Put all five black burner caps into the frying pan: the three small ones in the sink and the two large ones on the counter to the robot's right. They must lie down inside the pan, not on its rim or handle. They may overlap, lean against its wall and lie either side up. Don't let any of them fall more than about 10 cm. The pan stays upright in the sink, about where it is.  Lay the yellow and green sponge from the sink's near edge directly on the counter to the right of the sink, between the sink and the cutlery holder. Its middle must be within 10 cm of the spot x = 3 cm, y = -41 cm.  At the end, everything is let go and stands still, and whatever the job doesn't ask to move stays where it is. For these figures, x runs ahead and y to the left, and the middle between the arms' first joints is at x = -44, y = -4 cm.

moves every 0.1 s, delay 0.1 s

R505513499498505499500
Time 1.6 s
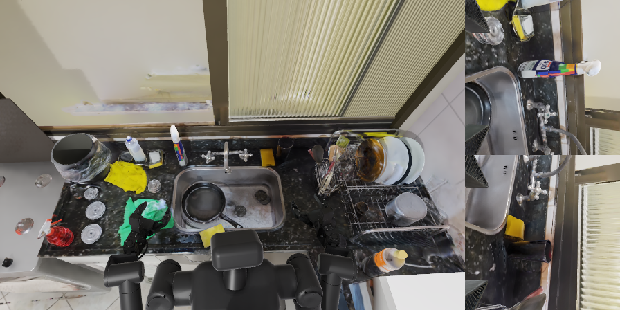C557 R582774367473526592596501528108e581791235 L418778362524530592597500474108e418787228

R509526498497510499500
R509532495496510500500e491485472
R510533493495509500500e499482472
R515534489494508500500
R516531488495508500500
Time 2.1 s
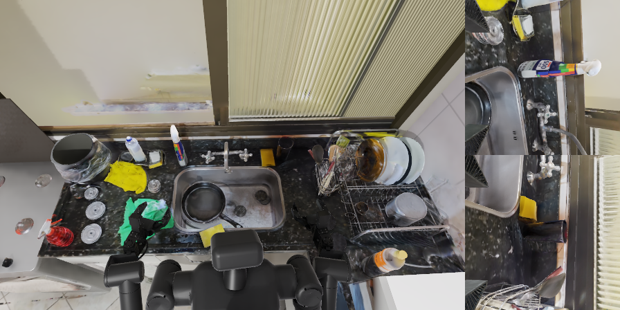C557 R589787365489532594599500511108e578787226 L418778362524530592597500474108e418787228

R520528487495509500500e500483480
R520526486495508501500e507481481
R522525484494508500500
R523523483494509500500
R524519483495509500500e503486487
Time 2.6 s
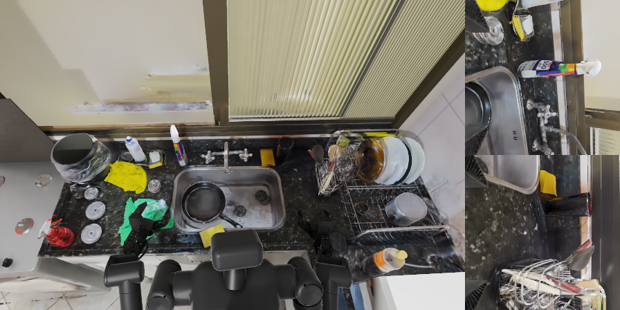C557 R600799359504540592600501495108e577781219 L418778362524530592597500474108e418787228

R526518482495510500500e508483486
R526517480494510500500
R526514479494511500500
R527511478494513500500e501491492
R525508478494514501500e505489492
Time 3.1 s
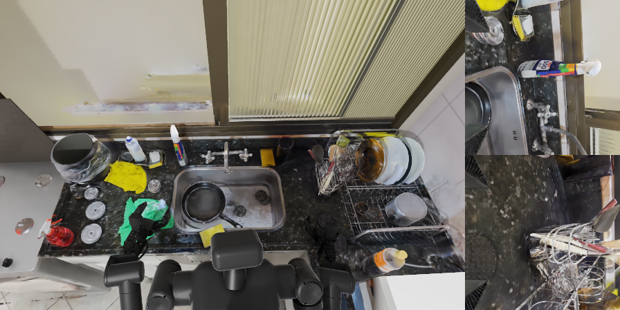C557 R613806349522548585597501474108e576777214 L418778362524530592597500474108e418787228

R524506477494514500500
R524504476494515500500
R522503476496517501500e495500498
R521501477497517501500e498498498
R511502485497509501500
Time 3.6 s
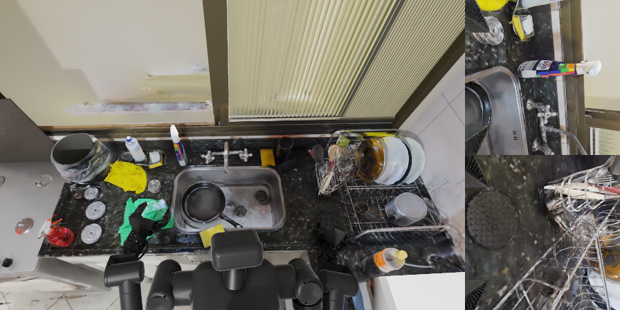C557 R625809337544556570585499448108e574775213 L418778362524530592597500474108e418787228

R508503487498509500500
R509505484499512500500e497495495
R505506486500511502500e502490493
R503510487499508502500
R501509491500506501500
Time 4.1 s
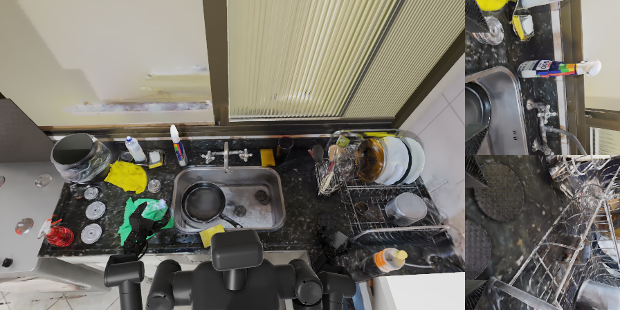C557 R629811330554558561575499434108e574773211 L418778362524530592597500474108e418787228

R501509492501505500500e502490493
R500507494501505501500e510486492
R499509492499503501500
R500507494499503500500
R501507494500504500500e508491496
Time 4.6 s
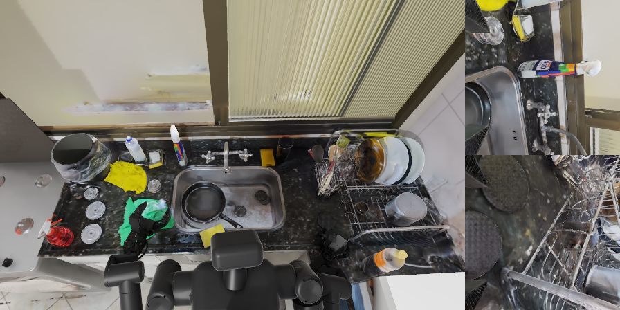C557 R630814326559557557570499428108e574770209 L418778362524530592597500474108e418787228

R500506496501503501500e514488496
R498506497
R499503498
hold
hold
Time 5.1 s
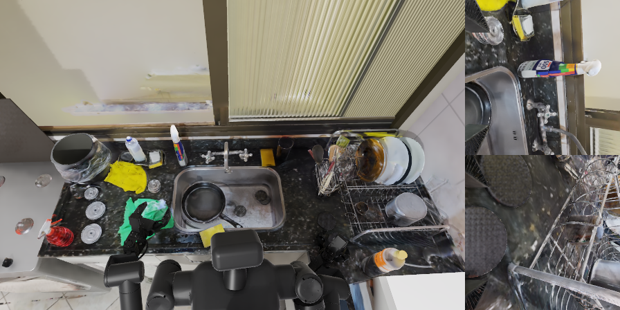C557 R630816326560557556568501426108e577767208 L418778362524530592597500474108e418787228

R500499497499501500460
R500499495499501500460
R500498497500500500464e515484495
R501500498500500500479e521481496
R500502499499499499482
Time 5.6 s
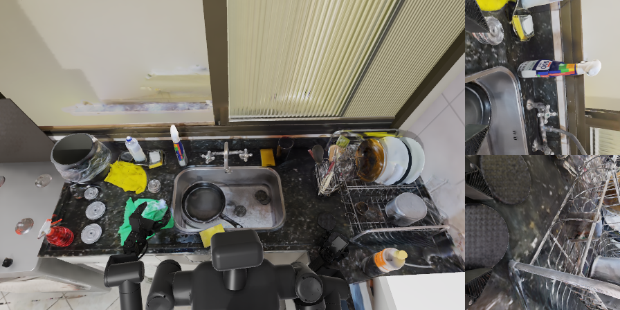C557 R630815324561558555567501426087e580764207 L418778362524530592597500474108e418787228

R499501500499499500482
R498497501501499499482e517485499
R496493502502499497490e520480498
R490490503502497496490
R485486506503496495490
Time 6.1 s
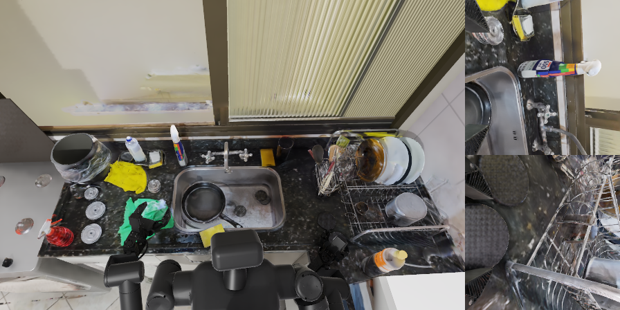C557 R629813325562554557568499427087e587758207 L418778362524530592597500474108e418787228

R478483511505496494490
R472484513506496494490e514496505
R468487515506496496490e520500509
R464492516504495496490
R464494517504496497490
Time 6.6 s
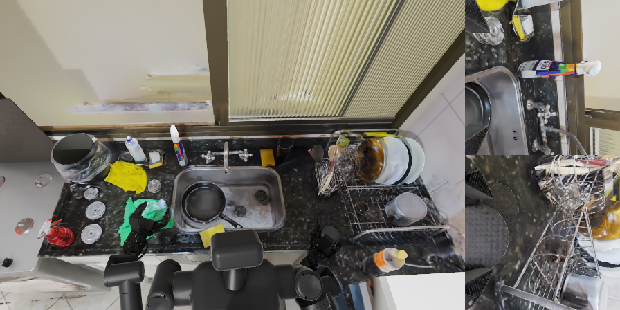C557 R617805331564541565572497431087e590759209 L418778362524530592597500474108e418787228

R464495519504496498490e509520516
R464496518503495498490e511520518
R464497519503494498490
R465499518503495499490
R465500518502495499490
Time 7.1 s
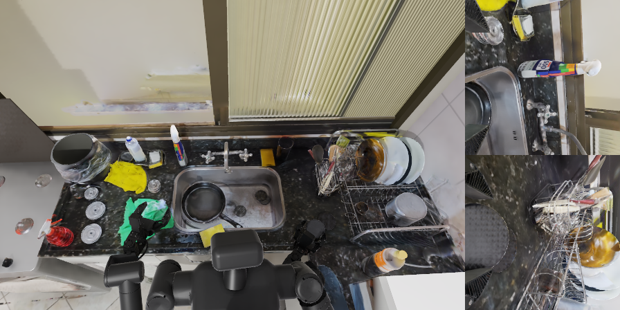C557 R600803339560535572577496437087e592768216 L418778362524530592597500474108e418787228

R465500518502494499490
R465500518502493500490
R465502518501493500490
R466501518501493500490
R466501518501492500490
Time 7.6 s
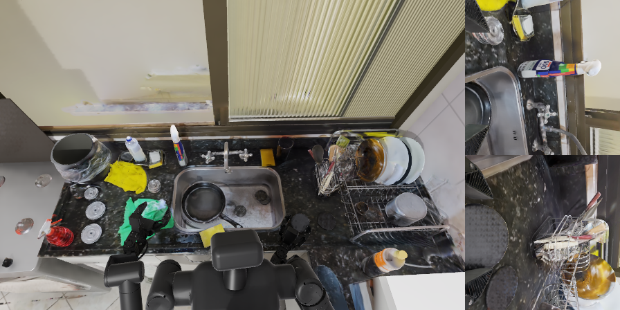C557 R583804348552533578584496446087e591779224 L418778362524530592597500474108e418787228

R467502517501492500490
R466503517501492500490
R466503517500491500490
R466503517500490501490
R466503517500490501490
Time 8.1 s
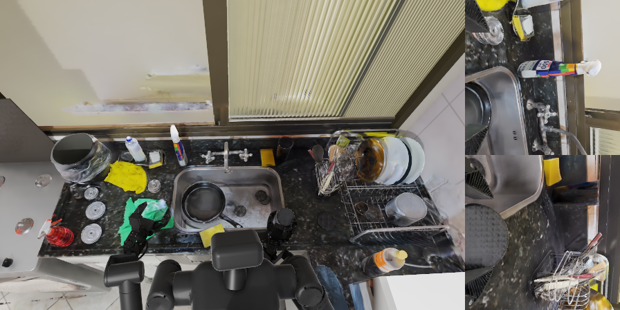C557 R566806356540533586591496459087e590786233 L418778362524530592597500474108e418787228

R466504517499489500490
R466504517499489500490
R467503517500489501490
R467504516499488501490
R468505516499487500490
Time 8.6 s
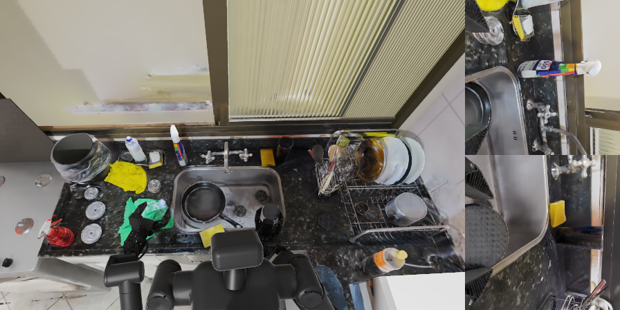C557 R549810364521536591598496478087e589791241 L418778362524530592597500474108e418787228

R468504516499486500490
R468505515498486500490
R468504515498486500490e499507519
R468505516498485500490e499506519
R468505515498485501490
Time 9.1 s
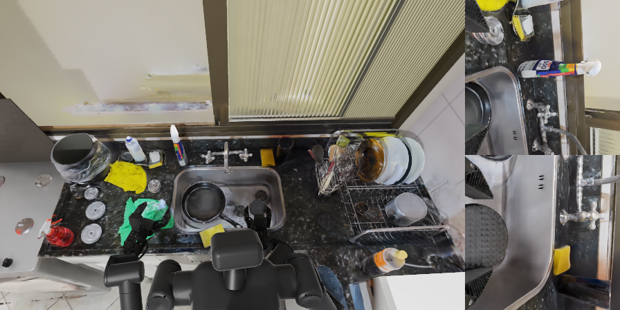C557 R531814370496541591600496506087e590794251 L418778362524530592597500474108e418787228

R470505515499485500490
R470506515498485499490
R469507514497484499490
R468505515498483500490
R469507514498483499490
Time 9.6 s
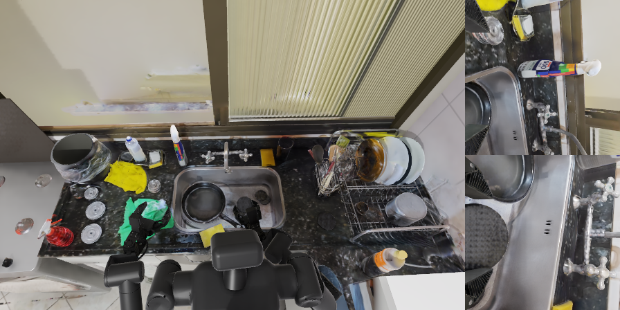C557 R514818376470545584594498534087e591796265 L418778362524530592597500474108e418787228

R469509514498483498490
R469508513497483498490
R469509513497483498490
R469509513498483498490
R470511512498483498490
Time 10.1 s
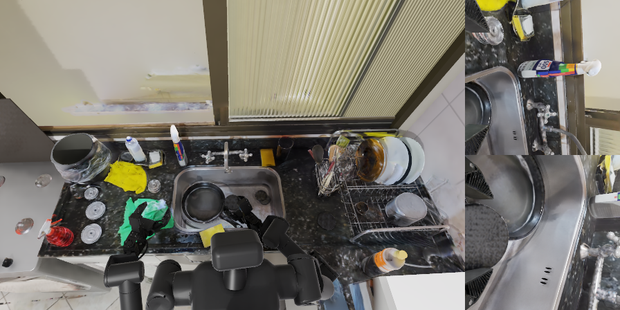C557 R497824381447551567578500562087e591795282 L418778362524530592597500474108e418787228

R470512511497483497490
R471513511498484496490e489494537
R470513511498484496490e486493535
R468515508497483497490
R470516509498484496490
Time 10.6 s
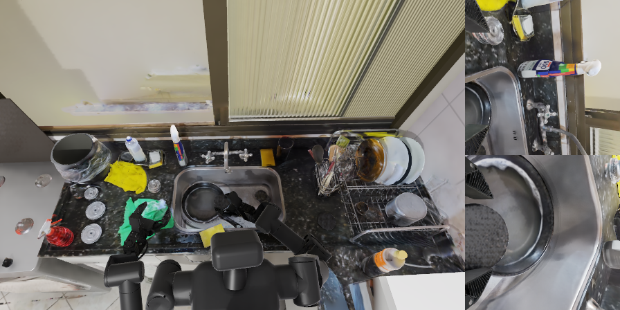C557 R481833384432559544555501583087e587792300 L418778362524530592597500474108e418787228

R472517509499485496490
R474517507499486496490
R480516507499489496490
R483513506499491497490
R490507504500495499490
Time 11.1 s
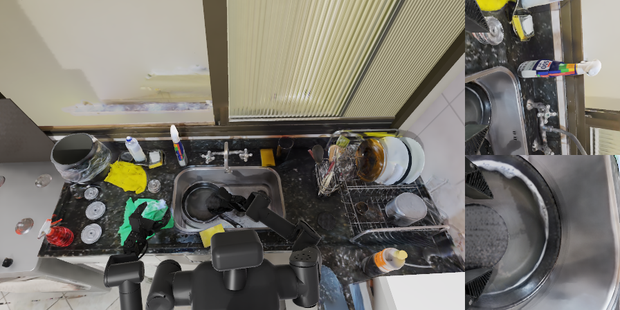C557 R470842387428565526535501594087e579787313 L418778362524530592597500474108e418787228

R493506503501496499490
R493507502500495499490
R492507502500495499490
R494505503500497499490
R495505502500497499490
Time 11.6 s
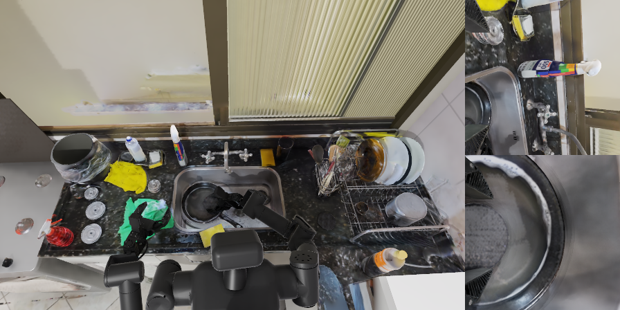C557 R467846387428566521528501596087e575785317 L418778362524530592597500474108e418787228

R494504502500497499490
R495504502500497499490
R494503501
R496502502501498500490
R498500501
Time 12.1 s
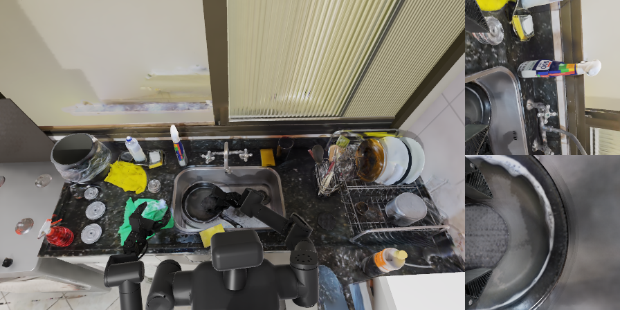C557 R465849387428567517524501597087e572785319 L418778362524530592597500474108e418787228

R499498501
R499498501
hold
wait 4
R501499500500501500522
R502498499500501500522
